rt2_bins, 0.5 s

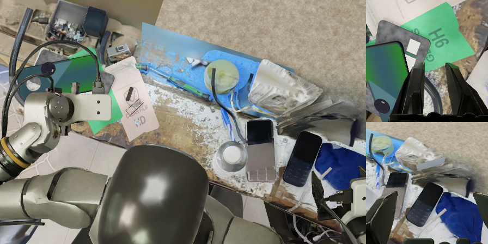R 165 -270 168, 74 34 -57, 41 -91 -2, 82. L 160 230 54, 26 -16 -95, -93 -31 -20, 20. Camera 27 -23 983, 18 5 -98, 30 -96 0

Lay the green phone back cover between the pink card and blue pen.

0 128 128 128 128 128 128 0 126 167 112 171 107 167 188
